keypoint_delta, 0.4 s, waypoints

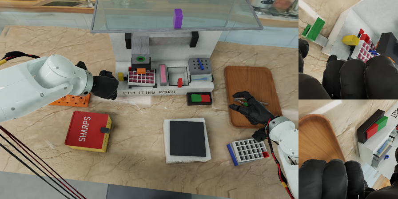R 330 703 285, -88 38 28, -44 -47 -77, 69, tips -53 -97 187, -34 -191 208, -24 -119 108, -11 -113 98, 0 -120 88. L -159 666 353, -26 76 59, 95 30 3, 38, tips -49 128 201, -38 170 196, -32 128 106, -16 126 95, -5 130 83. Camera 777, 1 91 41, 100 -1 0

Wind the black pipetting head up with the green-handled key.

R500500500498498496502502503t500500500i500500500 L491511515496504496489497495t501501500i501499500
